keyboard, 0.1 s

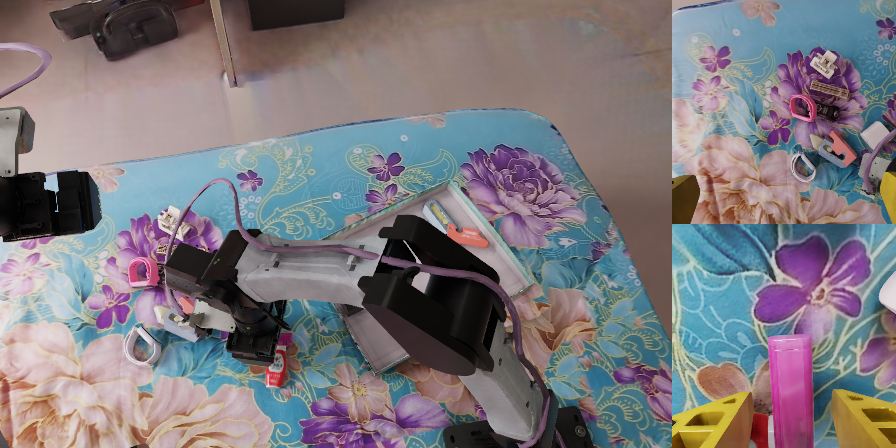R -109 787 268, 1 100 0, 13 0 99, 40. L -328 495 310, -9 88 47, 99 2 16, 94. Camera 808, 0 86 51, 100 0 0

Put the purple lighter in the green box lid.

R> x1
